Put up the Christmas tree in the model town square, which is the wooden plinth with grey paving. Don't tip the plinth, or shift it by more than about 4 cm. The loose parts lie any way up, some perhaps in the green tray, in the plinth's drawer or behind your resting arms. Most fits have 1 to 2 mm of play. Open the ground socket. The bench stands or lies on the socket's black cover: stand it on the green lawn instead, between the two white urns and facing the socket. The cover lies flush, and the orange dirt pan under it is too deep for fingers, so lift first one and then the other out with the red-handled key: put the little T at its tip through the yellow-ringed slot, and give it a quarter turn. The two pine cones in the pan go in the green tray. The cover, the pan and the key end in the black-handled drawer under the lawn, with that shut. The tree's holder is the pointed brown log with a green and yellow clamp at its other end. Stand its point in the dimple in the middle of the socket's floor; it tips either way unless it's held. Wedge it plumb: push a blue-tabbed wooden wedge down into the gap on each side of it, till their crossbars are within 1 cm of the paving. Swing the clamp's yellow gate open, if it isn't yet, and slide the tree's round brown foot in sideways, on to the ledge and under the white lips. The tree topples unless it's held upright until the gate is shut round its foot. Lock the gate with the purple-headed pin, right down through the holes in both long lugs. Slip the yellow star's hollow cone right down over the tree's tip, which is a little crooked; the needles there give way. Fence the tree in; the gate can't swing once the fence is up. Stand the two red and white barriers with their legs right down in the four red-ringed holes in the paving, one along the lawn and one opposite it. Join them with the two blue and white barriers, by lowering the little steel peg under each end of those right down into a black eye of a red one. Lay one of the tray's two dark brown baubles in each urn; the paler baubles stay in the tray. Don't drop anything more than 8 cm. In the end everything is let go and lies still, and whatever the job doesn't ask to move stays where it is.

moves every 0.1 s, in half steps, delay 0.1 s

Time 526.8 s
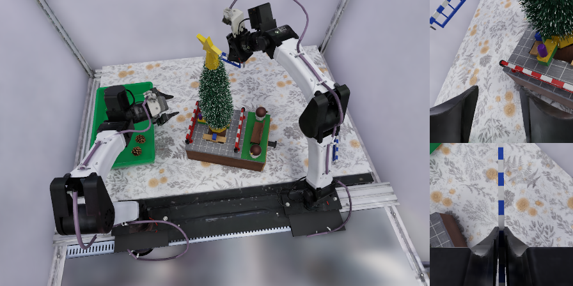C563 R508658420435558550561499580007 L459666367585523548537538415053

R478516411517454512494 L451532353411478487500
R477530385514446514494 L465518385433484488500
R473538372514442514494 L474496414453490490500
R472542376512444514494 L486488450475496493500
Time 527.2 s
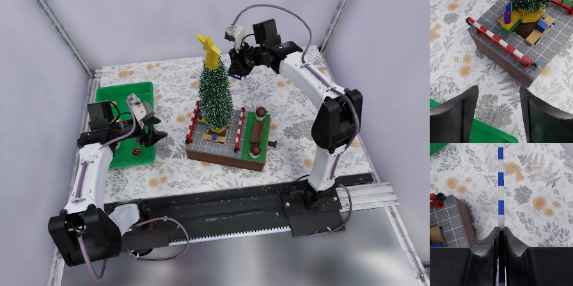C563 R508664405425553538545499589007 L451670350580537548550504414053

R471544384511448511494 L495484475489500495500
R475540408509458509494 L503482488
R480540427509466509494 L505480495
R486542452505476505494 L502478498506504497500
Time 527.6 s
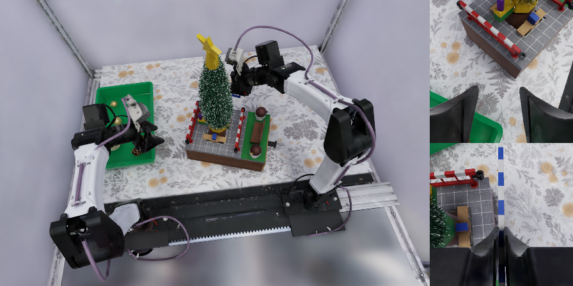C563 R506671390416549524527498596007 L450671347579540547552497414053

R490548469502484502494 L502478500506504499500
R492538479498490500494 L502478500506504499500
R494532479494492499494 L502478500506504499500
R494524479492492499494 L502480502506504497500
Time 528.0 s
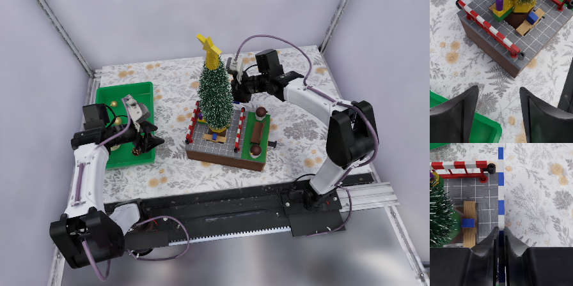C563 R506675388415548522524497597007 L450670347579540547551498414053

R494522479492492499494 L502486500504504496500
R496522479494492497494 L504492498
R496524479494492497494 L504496498
R496524481494494497494 L504498498
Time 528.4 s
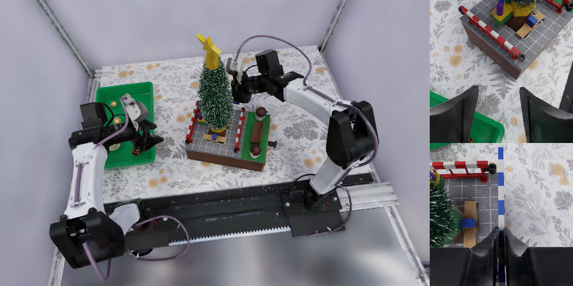C563 R506675388415548522523497597007 L450668347580538546550500414053

R496524481492494497494
R496522481492494497494
R497516488494496499494
R499514490494496497494
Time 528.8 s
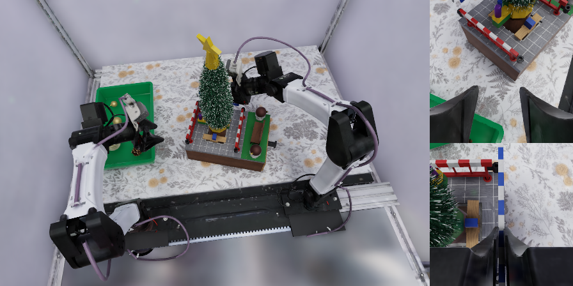C563 R505676386414548520521497598007 L450668347581537546550500413053

R503514494
R502510498
R500508500
R500506502
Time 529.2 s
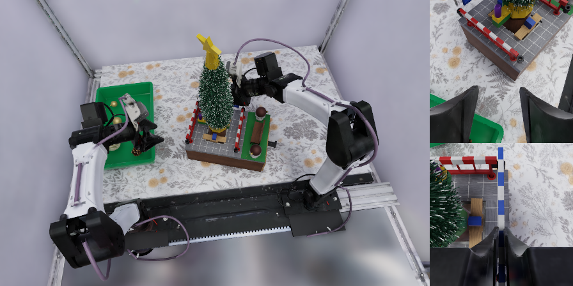C563 R505677385415549518520499598007 L450668347581537546550499413053

R500504502
hold
R500496504
R500494504
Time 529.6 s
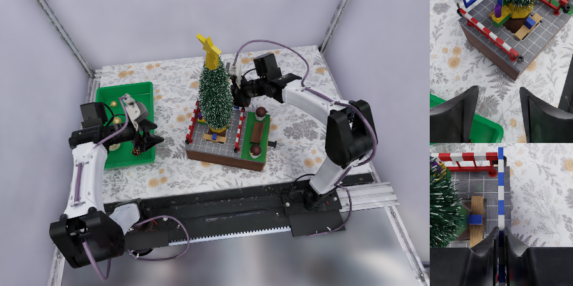C563 R506678385415550517520500598007 L450668347581537546550499413053

R500494504
R500494504
R500494504
R500494504
R501500508500502500494
R505506511
R505508509
R505506507
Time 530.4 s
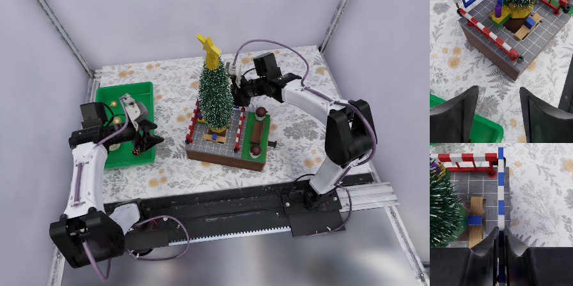C563 R505679385415550517520500598007 L450668347581537546550499413053

R504502504
R504500504
R504500504
R504500504
R504500504
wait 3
R502504502498502500494
R502508502
R502512502
R502518504496502498494
R502516502
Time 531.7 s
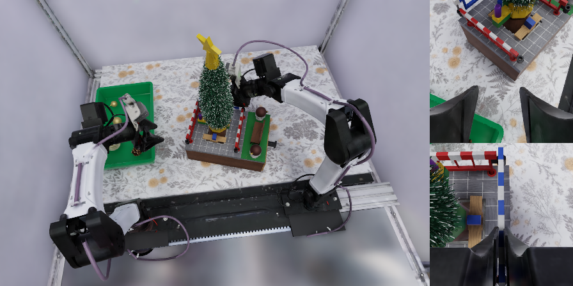C563 R505679386415550517520501598007 L450668347581537546550499413053

R502514502
R502508502
R502506500
R502506500
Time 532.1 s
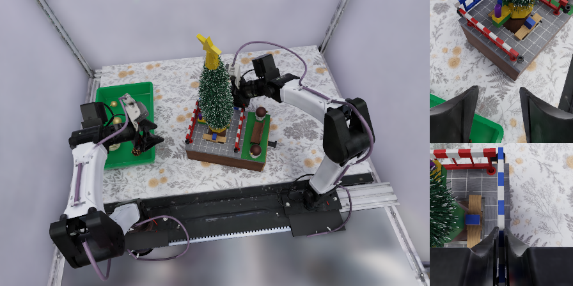C563 R505680386415551516520501598007 L450668347581537546550500413053

R502506500
R502506500
R502506500
R502506500
R502506500
R502506500
R502506500
R502506500
R502496500500500500494
R500484500504500502494
R500484500
R500484500
R500484500
R500484500
R500486500
R500486500
R500486500
R500486500
R500486500
R500488500
R500492498
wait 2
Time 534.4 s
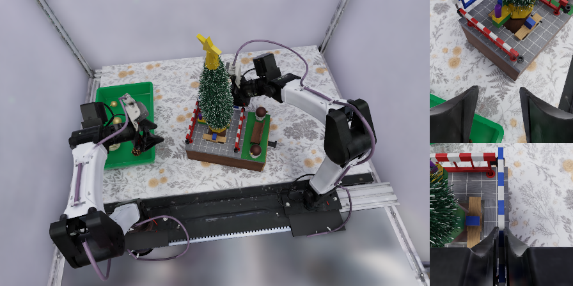C563 R505678386415549517520500598007 L450668347581537546550500413053

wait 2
R502504498
R506506499
R506506499
R504506498
R502506496
R501506494
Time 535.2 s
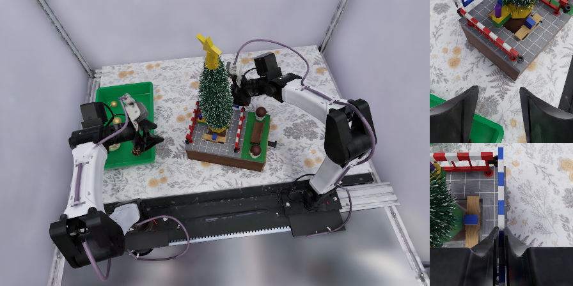C563 R506679386415549518520500598007 L450668347581537546550500413053

R501506494
R501506494
R501506494
R501506494
R498504496
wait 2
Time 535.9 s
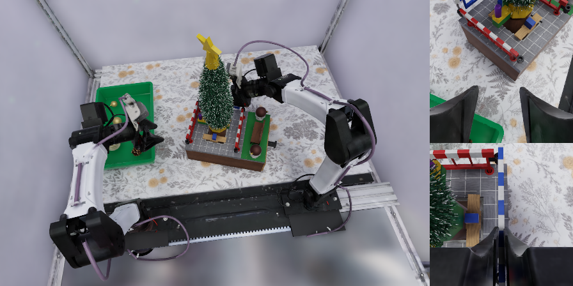C563 R506679386415550518520500598007 L450668347581537546550500413053

hold
R495498495
R489498493
R491498493
R493498495
R494498497
R494498497
R494498499
R494498497
R494498497
R494500497
R498500500
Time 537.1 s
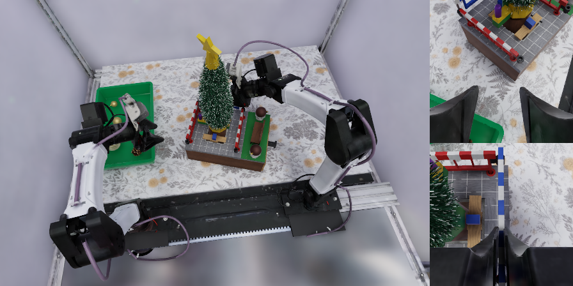C563 R505679385415549517520500598007 L450668347581537546550500413053

hold
R502502502
R502502502
hold
R502502502
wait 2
R502506502
R502508502498500498494
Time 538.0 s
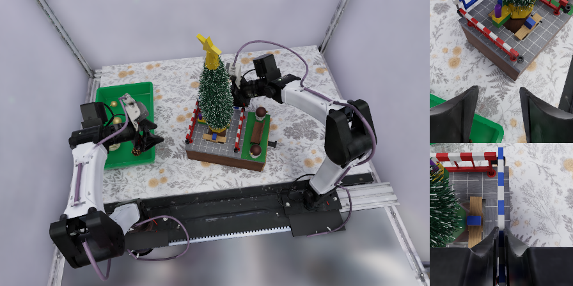C563 R505679385415550518520500598007 L450668347581537546550500413053

R502512502
R502514502
R502518502496498498494
R502522504
R502522504
R502522504
R502522504494500497494
R502522504494500497494
R502520504
R502520504
R500518502
R500508500
R500508500
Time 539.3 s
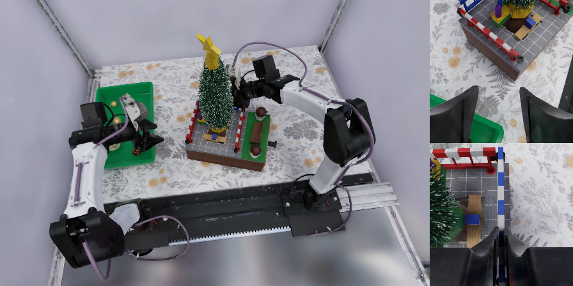C563 R505681385415550517520502598007 L450668347581537546550500413053

R500508500
R500506500
R500504502
hold
R498494502
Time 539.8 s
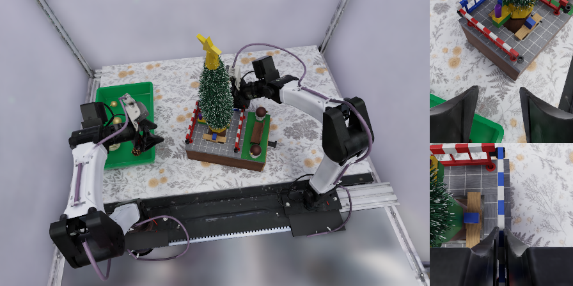C563 R506683386416551516520503598007 L450668347581537546550500413053

R498492502
R498492502
R498494502
R498494502504500500517
R500494502504500500517
R500494502502500500515
R498492500
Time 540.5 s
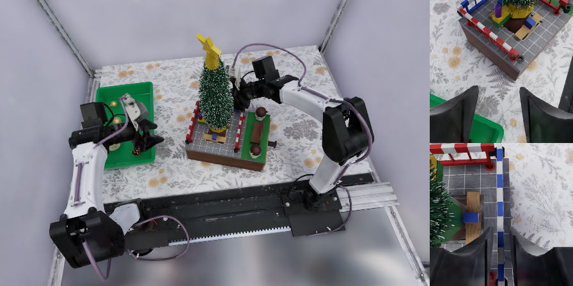C563 R506683386416552516521503598023 L450668347581537546550500413053

R498494500
R498494500
R498494500
R498494500
R498494500
R500494502
R500494500
R500496500
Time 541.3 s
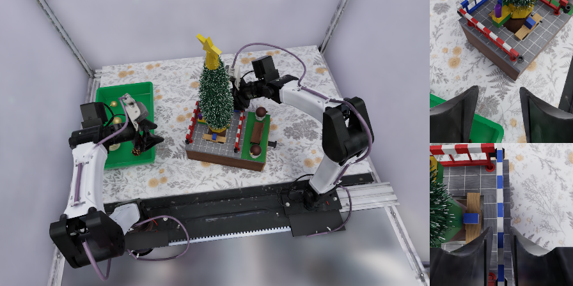C563 R505682386416551516520503598023 L450668347581537546550500413053

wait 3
R513490495
R527484495496500500500
R548466490
R565446481494502499500
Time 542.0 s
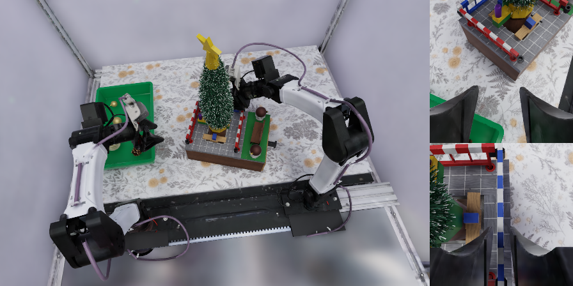C563 R506682385416552516520503598023 L450668347581537546550500413053

R598426469494520499500
R620416454490538499500
R640422438488554497500
R653448430481566494500
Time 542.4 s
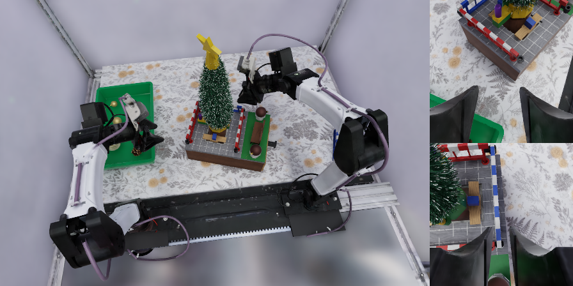C563 R521666382418550529532498595023 L450668347581537546550500413053

R662500425473576493512
R668540423465584492512
R666582423463584492509
R662594426466582494500
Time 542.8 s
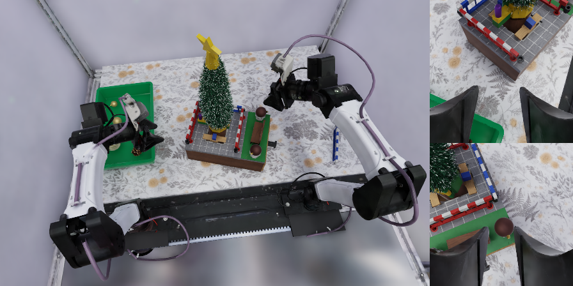C563 R545660372434552554564500577034 L450668347581537546550500413053

R653604432470578496500
R649608431472576497500
R643606434476572499500
R639606434478568499500
